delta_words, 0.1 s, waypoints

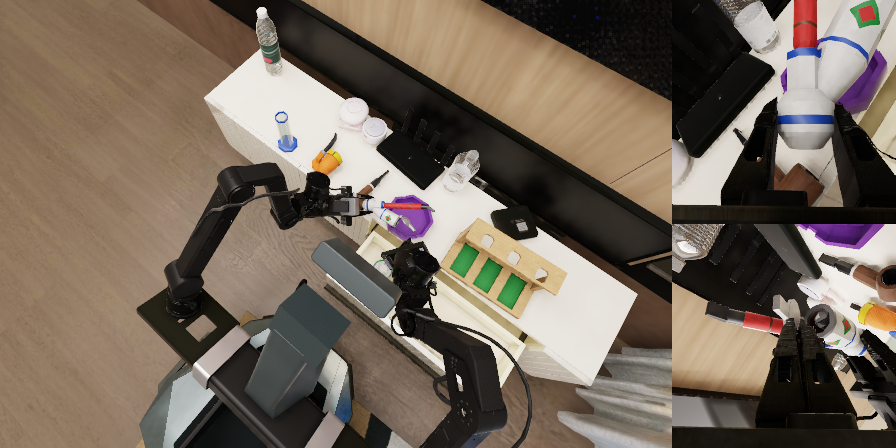R 184 823 239, 23 53 81, -83 54 -11, 0. L 96 861 355, 95 28 14, 0 44 -90, 34. Camera 1140, 0 94 33, 100 0 0

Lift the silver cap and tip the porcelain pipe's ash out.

R right 1 up 1 tipaway 0 L right 10 down 50 away 50 tipaway 9 ccw 13 tipleft 5 close 34
